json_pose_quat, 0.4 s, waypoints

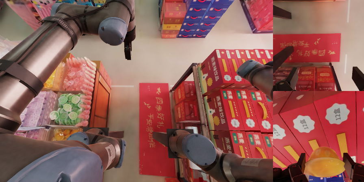R 427 -684 397, 48 -15 -87, 30 95 0, 63. L 472 48 489, 0 0 -100, 100 0 0, 88. Camera 74 -6 1017, 32 2 -95, 2 -100 -2
{"right": {"position": [0.427, -0.684, 0.397], "rotation": [0.256, 0.148, 0.954, -0.038], "gripper": 0.063}, "left": {"position": [0.472, 0.048, 0.489], "rotation": [0.000, 0.705, 0.709, 0.000], "gripper": 0.088}}

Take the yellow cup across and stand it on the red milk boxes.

{"right": {"position": [0.392, -0.719, 0.391], "rotation": [0.256, 0.207, 0.943, -0.054], "gripper": 0.047}}
